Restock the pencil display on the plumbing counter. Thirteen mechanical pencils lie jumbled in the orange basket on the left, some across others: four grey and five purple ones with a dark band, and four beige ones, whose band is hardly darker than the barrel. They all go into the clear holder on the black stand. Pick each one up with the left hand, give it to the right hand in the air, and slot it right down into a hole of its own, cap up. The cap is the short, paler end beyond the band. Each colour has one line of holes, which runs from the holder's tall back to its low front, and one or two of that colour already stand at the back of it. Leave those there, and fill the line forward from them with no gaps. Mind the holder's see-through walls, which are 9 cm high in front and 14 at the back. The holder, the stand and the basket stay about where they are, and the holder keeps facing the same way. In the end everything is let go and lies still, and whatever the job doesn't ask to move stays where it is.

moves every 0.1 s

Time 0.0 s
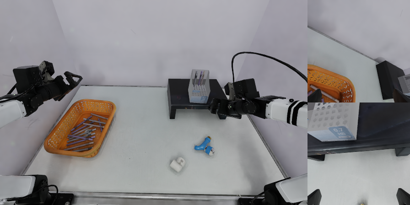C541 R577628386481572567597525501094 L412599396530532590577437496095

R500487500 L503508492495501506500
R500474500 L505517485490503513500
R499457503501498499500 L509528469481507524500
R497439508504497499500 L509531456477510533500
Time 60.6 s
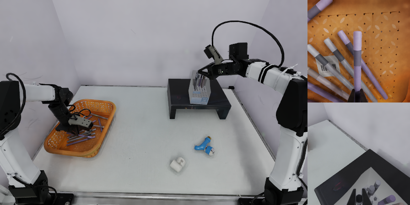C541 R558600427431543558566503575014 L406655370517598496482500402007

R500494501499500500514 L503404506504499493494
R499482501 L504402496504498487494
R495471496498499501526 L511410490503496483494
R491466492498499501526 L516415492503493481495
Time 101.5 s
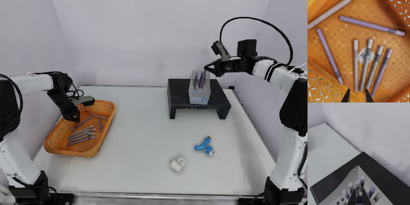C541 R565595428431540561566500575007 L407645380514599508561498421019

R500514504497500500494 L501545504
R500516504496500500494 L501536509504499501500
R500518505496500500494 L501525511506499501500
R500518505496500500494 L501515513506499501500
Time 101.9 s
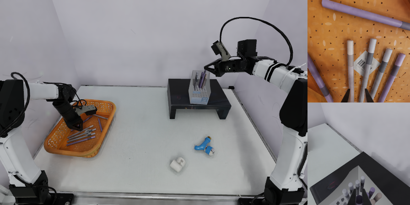C541 R565595428431540561566500575007 L407659378514599505562496421019

R500518505496500500494 L500513512506499501500
R500518507496500500494 L501513509504499501500
R500518510496500500494 L501514506
R500517509496500500494 L501510506
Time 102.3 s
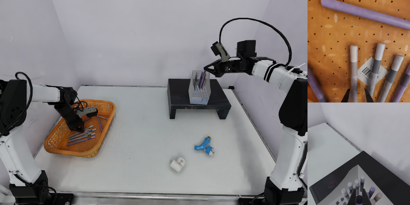C541 R565597429431540560566500575007 L407663380514599508562497421019

R500513508497500500494 L500507506
R500509506 L500504505
R501507505 L500502504
R500506505 L500501504
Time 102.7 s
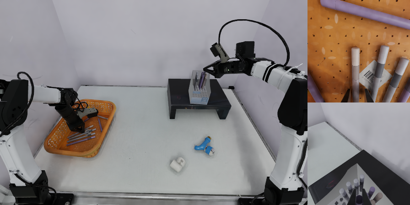C541 R565598429431541560566501575007 L407664380514599508562498421019

R500507505 L500501504
R501506505 L500501504
R501504503 L500501503
L500501503
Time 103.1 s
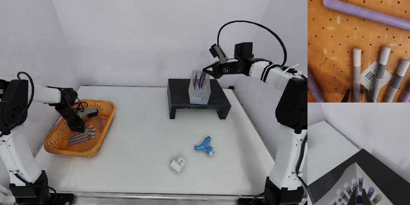C541 R565600431431542559566502575007 L407664381514599509562498422019

L500501502
hold
hold
hold
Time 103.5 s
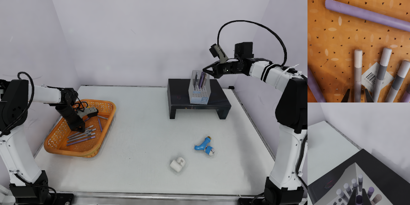C541 R565600431431542559566502575007 L407665381513599510563499422019

hold
hold
hold
hold
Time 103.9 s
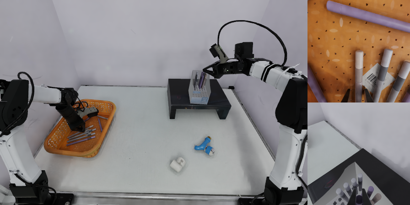C541 R565600431431542559566502575007 L407665381513599510562500422019

hold
hold
R500502500 L500500498499500500482
R500504501499500500494 L500500498499500500482
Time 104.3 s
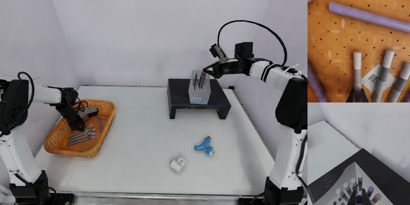C541 R565600431431542559566502575007 L407665382513599511562501422008

R500506501 L500500497498500499492
R500507502 L500500497498500499494
R500507502 L501484497498500499494
R500507502 L502468497498500499494
R500507502 L505440497500500498494
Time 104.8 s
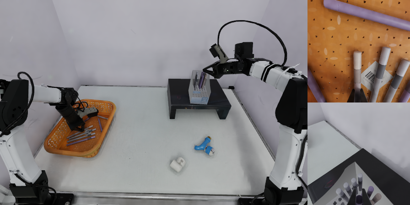C541 R565600431431542559566502575007 L407663380513599507562498422007

R500507502 L507412501503500497494
R500506501499500500516 L508391504509500492494
R500504501499500500516 L508382502513500488494
R500486500500500500540 L515390499514500485494
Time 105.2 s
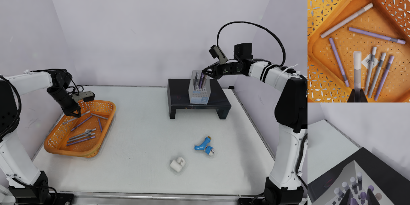C541 R565601431431543559566503575026 L409637385517597517562502422007

R500471500500500500527 L521401498514500484494
R491459491498499501517 L539420510517499487495
R483456480496499502500 L556433521521498490495
R467475460491497504500 L575445527525496490494
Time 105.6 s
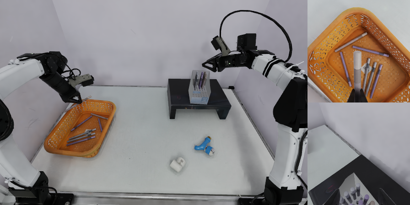C541 R564591432431541560566502575047 L419619388525593528562506422007

R454489444487496506500 L587448533529494489495
R438491427486495508500 L587448533533490485494
R431486420488495509500 L584449529534487481494
R433482421490497510500 L584454517532486475494
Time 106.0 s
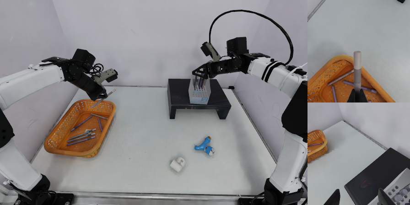C541 R546593411424546547560518578047 L448615392533583545563516424007

R435482426491498510500 L586454510532486469494
R437486430490499510500 L585453498530487462494
R438488432489500511500 L585449489529488456494
R441491437489501510500 L576445485526490454494
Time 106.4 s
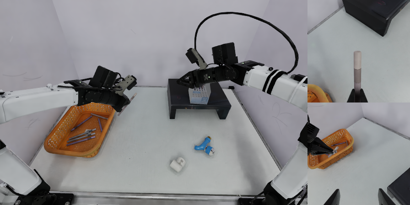C541 R527592391419545537553530579047 L472618386546568557569513429007

R444491442490501510500 L569441483524491452494
R447490465493503509500 L551438490521491457494
R450492484495504508500 L538438494518492462494
R454495507498505506500 L520440504515492471494
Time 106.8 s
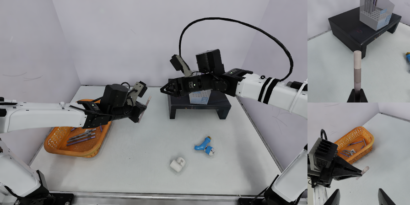C541 R508592375414543529548542577047 L492615376562543566573499432007

R454499524499505504500 L508447508512493478494
R460499527501505503500 L501457509509495484494
R467495522502504502500 L499465507507496488494
R480490510503503502500 L498469505507497490494
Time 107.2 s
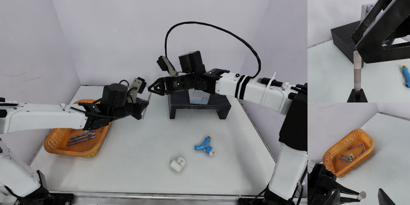C541 R496596383415543531549544575047 L494610377563535570575495434007

R488485504504502503500 L498471504507497491494
R494486499503502502500 L498473504506498493494
R496488498502502502500 L498477502505499494494
R496488498502502502484 L498481501503499496494
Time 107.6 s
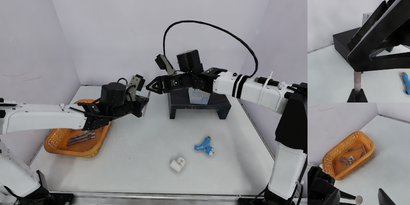C541 R495595384415543532550544575045 L494606378563529572576493436007

R496489498502502502484 L499486501502500497494
R496489498502501502490 L499494501
R497489499502501502500
R499491500
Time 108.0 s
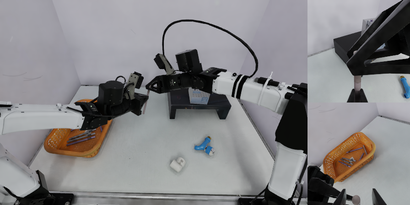C541 R494594383415542532550544575032 L494603378564526573576493436007

R500493500
R501496499
R501497499
R501498498
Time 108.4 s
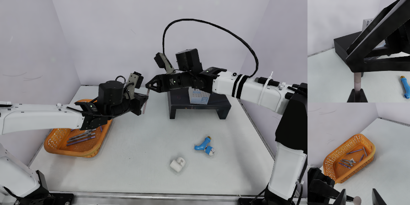C541 R494593384415541533550544575032 L494603378564526573576493436007

R501498498
R501498498
R501498498
R501498499
R501498499
R501498499 L501502500
